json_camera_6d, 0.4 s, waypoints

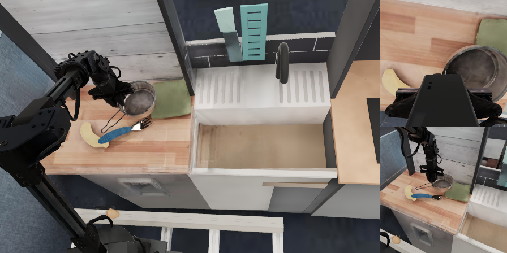R -173 -62 762, 18 43 88, 98 -15 -13, 6. Camera 802, -18 -40 -90
{"arm": {"position": [-0.173, -0.062, 0.762], "rotation": [-0.076, -0.891, 0.449, 0.981, -0.147, -0.127], "gripper": 0.006}}

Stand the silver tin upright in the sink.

{"arm": {"position": [-0.018, -0.038, 0.720], "rotation": [0.193, -0.898, 0.396, 0.967, 0.105, -0.233], "gripper": 0.000}}
